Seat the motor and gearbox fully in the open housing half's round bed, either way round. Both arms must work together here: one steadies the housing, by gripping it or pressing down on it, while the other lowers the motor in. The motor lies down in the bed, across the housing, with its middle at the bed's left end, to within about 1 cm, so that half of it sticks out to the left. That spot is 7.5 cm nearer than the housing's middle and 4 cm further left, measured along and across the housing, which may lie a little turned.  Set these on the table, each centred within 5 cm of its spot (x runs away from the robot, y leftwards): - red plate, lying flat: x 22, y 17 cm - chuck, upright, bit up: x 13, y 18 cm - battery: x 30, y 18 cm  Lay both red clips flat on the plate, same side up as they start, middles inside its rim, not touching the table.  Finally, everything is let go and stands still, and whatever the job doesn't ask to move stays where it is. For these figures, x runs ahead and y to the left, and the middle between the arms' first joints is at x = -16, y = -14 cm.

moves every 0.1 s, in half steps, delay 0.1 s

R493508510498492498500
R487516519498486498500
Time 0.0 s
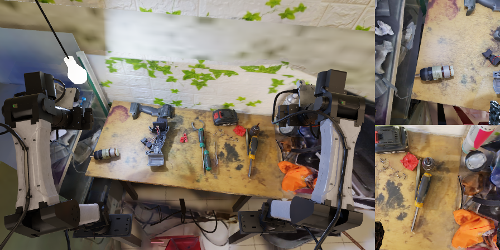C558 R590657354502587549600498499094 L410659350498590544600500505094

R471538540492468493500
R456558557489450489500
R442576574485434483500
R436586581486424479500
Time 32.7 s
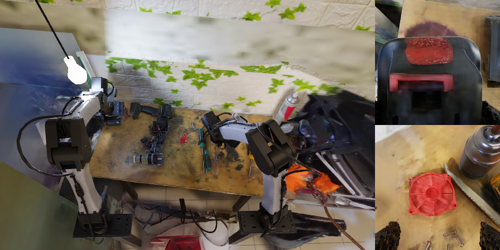C558 R561727380559566547566495425067 L415718403498590543600501503080

R515532545507494509500 L499598490492498501490
R509528545507494509500 L499592492490498501490
R505524542507496509500 L499586492490498501490
R505520538507496509500 L499572490490498501490
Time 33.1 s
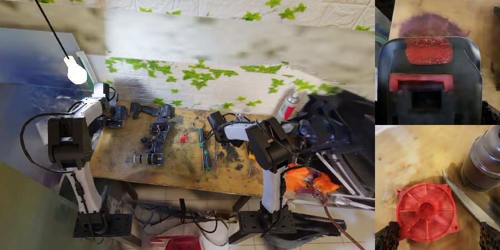C558 R565733384558567547567494426067 L415725403498590543600501503080

R503518534508496507500 L499562488490498501490
R502516526504496506500 L499558486490498501516
R499516516502498506500 L499556484488498501516
R497516510500498506500 L499558480486498501512
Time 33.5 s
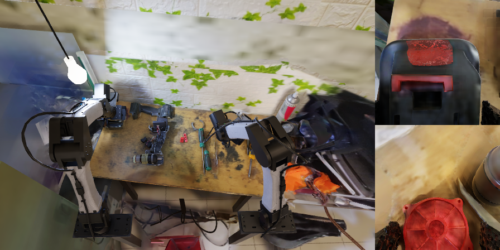C558 R567734388557565550567497426067 L415725405498588548600501504094

R497516508500498506500 L501566466480498501500
R497516508500498506492 L501550462478498500500
R497516508500498506492 L501528462478500500500
R498516504498498504470 L500466468482500499500
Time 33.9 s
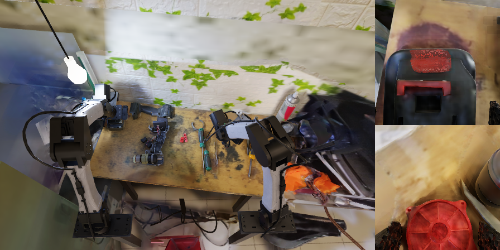C558 R566734389556565551567500426060 L415727405498589546600501504094

R500514500496498504475 L500410472484500499500
R500514496494498502486 L496352470488502499500
R498514494494498504487 L491314459492504501500
R498514494494500502487 L473334406488514501500
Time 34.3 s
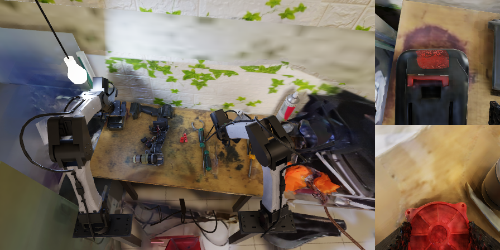C558 R566734390556565552568500426048 L415716405498590544600501503094

R498514494 L457374356482524501500
R490508493 L446432309472536498500
R482504493494500502490 L447470291468544498500
R475476492494500502490 L464492291466550493500
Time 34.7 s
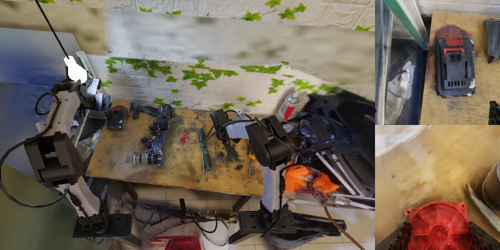C558 R566734390556565552568500426048 L402692386498590543600505495094

R469450490494498504490 L479494302471552492500
R459398491496496504490 L495492349479546492500
R446346492502494502490 L507494386482540493500
R404322495510472505490 L523500432487530491500
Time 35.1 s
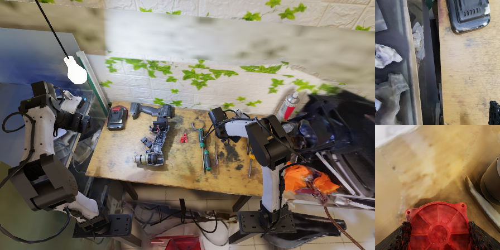C558 R564732388555569547569494428048 L394689366501593536598506481094

R370314494516454505490 L530508452487522489500
R339356484514430503490 L533508462489514487500
R321396481510416501490 L531506466491510487500
R313422482510406503490 L529506466491506487500
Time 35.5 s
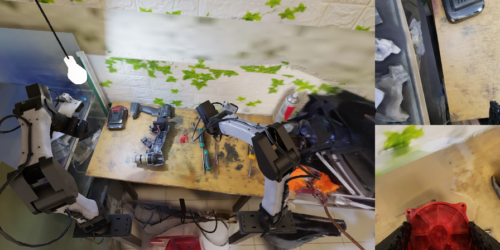C558 R541714386537570561588494453048 L394689363504594535596507472094

R306430488514402507490 L526504468491506487500
R300428491517398511490 L522502472491504489500
R292420494519396515490 L518500479495502492500
R284418492521394520490 L511500487496500496500
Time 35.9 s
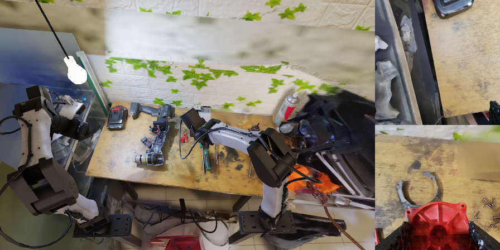C558 R518715382508574567600493495048 L396690360508594532595502470094

R278418493519394519490 L505500492
R268420495518392521490
R266426489516390521490
R269436479514396521490
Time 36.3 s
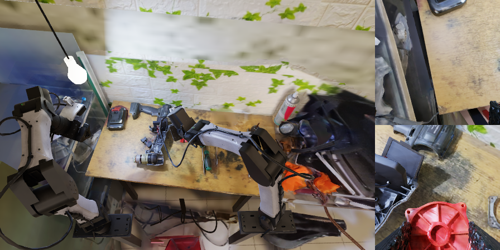C558 R489713380471575560589498546048 L397689358510594531595501469094

R271442473514400521490
R280466466513416519490
R293490456511430515490
R319514454507452511490
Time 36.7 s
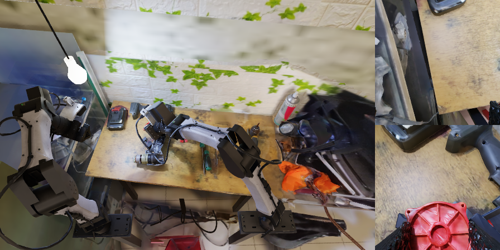C558 R453716379441571540557501582048 L397689358510594531595500469094

R339528456507468509490
R380512465505484508490
R411492477505492510490
R447462488507498511490
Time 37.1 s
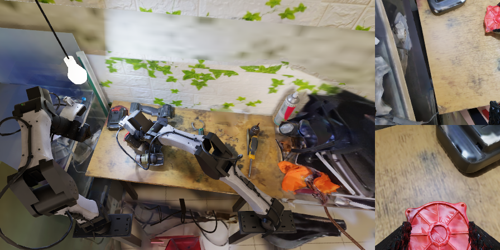C558 R435728374437572531545501589048 L397689358510594531595500469094

R462440497509500513490
R472434500509500513490
R472434502509502515490
R472436502509502515490
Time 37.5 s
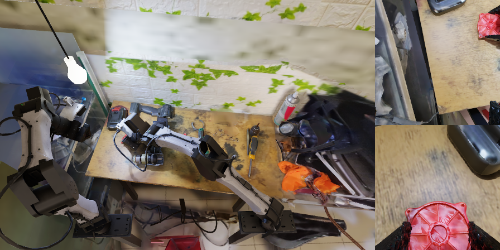C558 R433730373438572530544501590048 L397689358510594531595500469094

R472436502509502515490
R474440500509500513490
R478448498507500513490
R484460499505502508490
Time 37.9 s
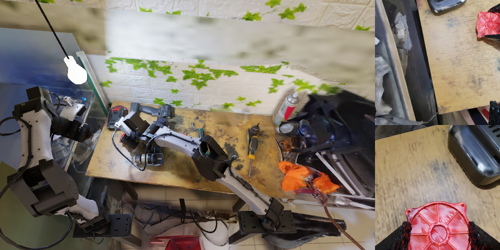C558 R431727373436570530544501590048 L397689358510594531595500469094

R490466503503502508490
R493468508503504508490
R495470510504504506490
R497472510504502506490
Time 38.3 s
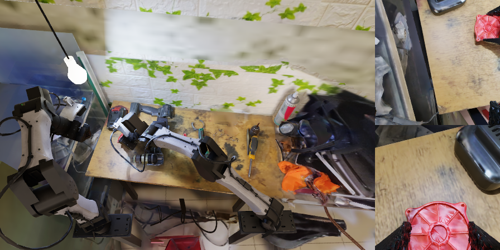C558 R429726372435569531544501590048 L397689358510594531595500469094

R500476506
R500476506
R502482504
R502494502
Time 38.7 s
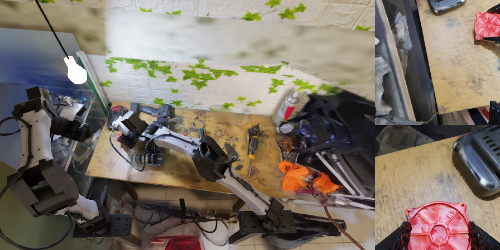C558 R429723373433567532544501590048 L397689358510594531595500469094

R504506500
R506518498
R506518498
R504518496
R504516496
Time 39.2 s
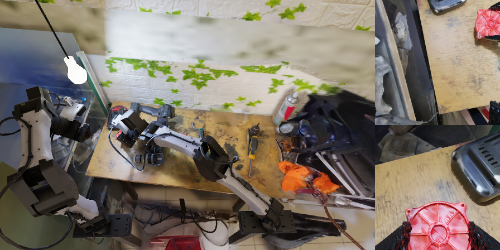C558 R428721373432566532544501590048 L397689358509595531595501469094

R504514496
R504514498
R502508498
R500504500
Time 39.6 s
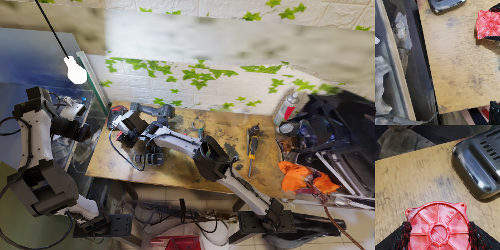C558 R429722373433567532544501590048 L397689358509595531595501469094

R500504500
R500504500
R500504498
R500504500
R500504500
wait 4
R492514501
R486524505500500498490
R479542508
R483580509497502492490
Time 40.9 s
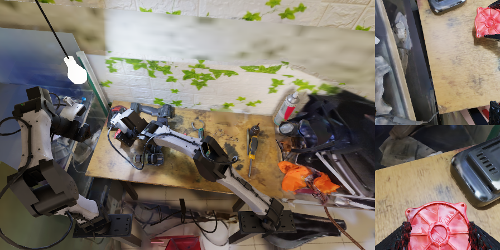C558 R426717375430563534544501590048 L397689358509595531595501469094

R498606502493502487490
R508610497491502485490
R513590493493502487490
R510574495495502490490
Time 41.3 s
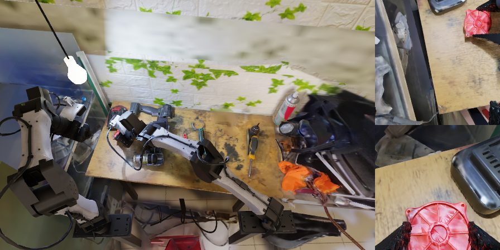C558 R425725375431565533544501590048 L397689358509595531595501469094

R508568495497502492490
R506560496496502494490
R506558496496502494518
R504550496498500494518
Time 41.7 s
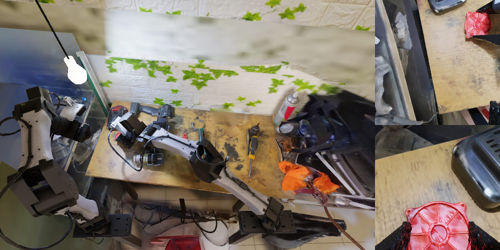C558 R425727375432566533544501590051 L397689358509595531595501469094

R504550498498500496514
R504550498
R506532496
R508504495
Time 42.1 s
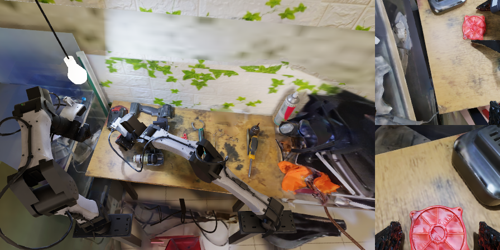C558 R426731375433567532544501590065 L397689358509595531595501469094

R517444491
R523390490
R544342479
R562300473
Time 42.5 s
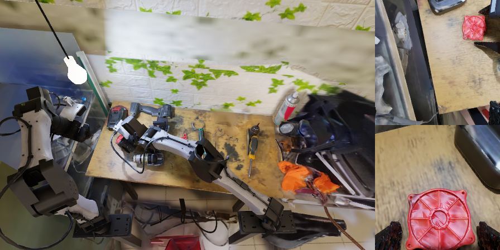C558 R429731373436571531544501590065 L397689358509595531595501469094

R594294473506508506500
R618310481505514508500
R645364495506526506500
R659408514505536508500
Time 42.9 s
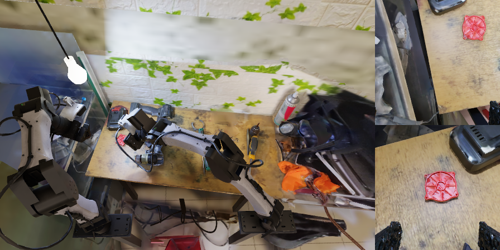C558 R443711366438572532546501589065 L397689358509595531595501469094

R668438529505542508500 L516502505500506500500
R666444532507546511500 L529506508500510500500
R660434534511546513500 L569514517498526502500
R656428532513546515500 L606518526498538502500
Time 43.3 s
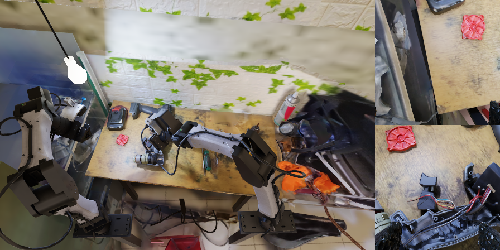C558 R475710367450575543565500576065 L400691358511595529594500466094

R658430530513546515500 L640522535500550504495
R662438530511546513500 L652526537502554504495
R664446526509546511500 L653528540502554504494
R665452524509544509500 L653530540502554504500
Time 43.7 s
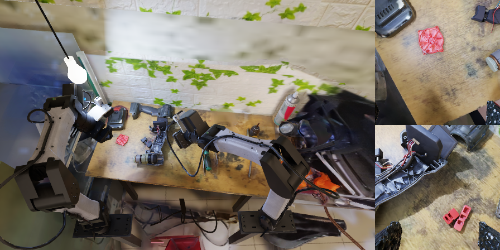C558 R502707370460574555580499560065 L425695362518596522580499439088

R667458521510544507500 L653528542502554504495
R667460517508544507500 L655522546504554502500
R669464515508542505500 L657512552508554503495
R670468511506542504500 L658506556512556501500
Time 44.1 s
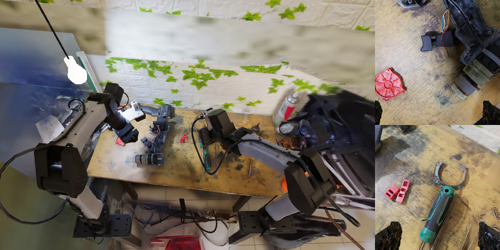C558 R529705373473572564592499539065 L450703366522597510558495419082

R668480507504538502505 L659512552512554501500
R664488500502534502500 L659522548512554501500
R657508494500524502500 L655540544510548501500
R647518493502516502500 L653552542510542499500
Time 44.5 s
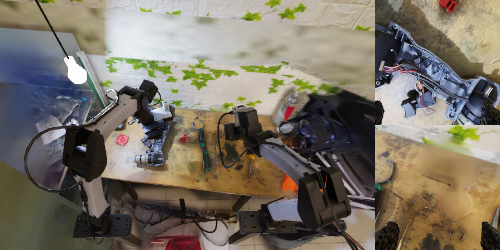C558 R559705376491572569599499513069 L475710372522597504536496407081

R627530493504504502500 L637562540510530499495
R608532500508496503500 L624566537510522497495
R570518505510488503500 L594548531512514497500
R542514507510486501500 L570530527510508495500
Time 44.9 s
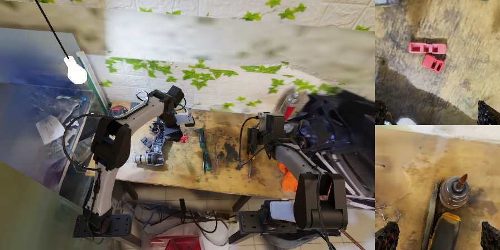C558 R582714374499574567600500502069 L493723376522598501523496403076

R507502509510484501500 L546504524510502495500
R494492506510484501500 L534490523510502495500
R492486505508488503500 L527486516510502495500
R494486504506490502500 L525488512508502497500
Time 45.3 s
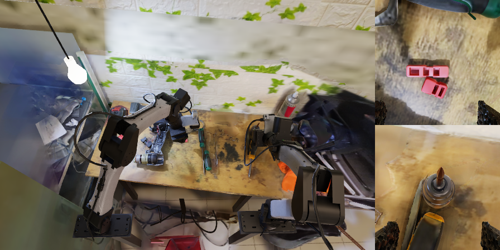C558 R584716375496573569600499506069 L496725377522598502523497403076

R494488502506492502500 L523490510508502497500
R494488502506492502500 L523490508506504496500
R494490502504494502500 L521490508506504496500
R496490500 L516492507
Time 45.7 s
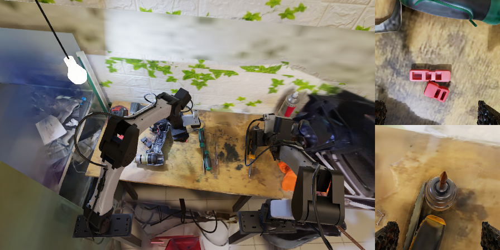C558 R583715375494572569600500509069 L498724378523597505522499403076

R498492500 L506498502
R500492500
R500492500
R500492500
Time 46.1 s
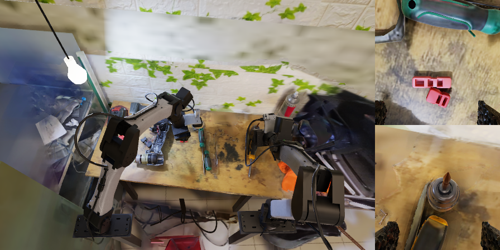C558 R583715375492572569599501510069 L499724378524597505522500402076

R502494500
hold
hold
hold
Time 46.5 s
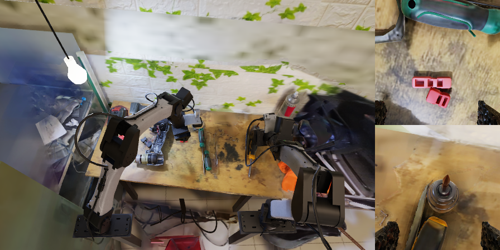C558 R583714375493571570599501510069 L499724378524597506522500402076

L502512500
L506524500
L508538501
L508548497
L502550494
L499550490
